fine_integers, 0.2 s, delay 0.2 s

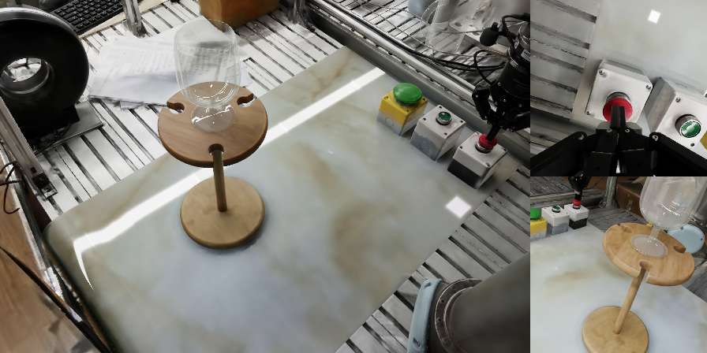R 293 -293 114, 0 0 -100, 94 33 0, 0. Camera 154 404 718, 44 -41 -80, -66 -75 2
29344,-29298,11382,18160,25630,-71,0

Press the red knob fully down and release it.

29346,-29302,10756,18168,25634,-61,0
